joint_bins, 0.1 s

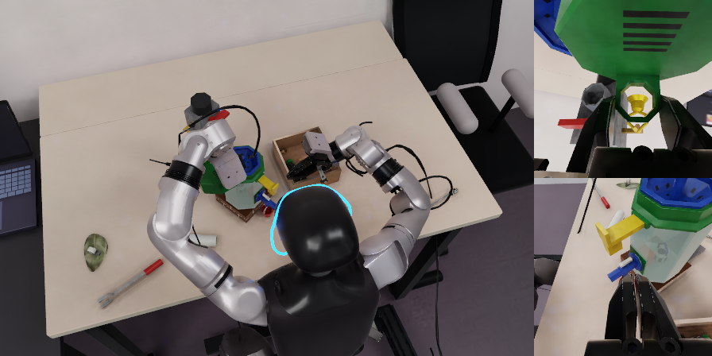R joints -57 -56 27 5 38 27 75, 296 -61 152, 0 88 -47, 100 0 1, 0. L joints -132 57 -96 21 -6 -37 -86, 345 120 257, 47 12 -87, -31 95 -4, 38. Camera -237 159 1067, 50 -15 -85, -29 -96 0

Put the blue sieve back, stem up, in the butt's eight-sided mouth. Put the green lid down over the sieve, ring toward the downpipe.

127 127 130 128 130 127 127 0 126 107 125 133 137 153 126 0
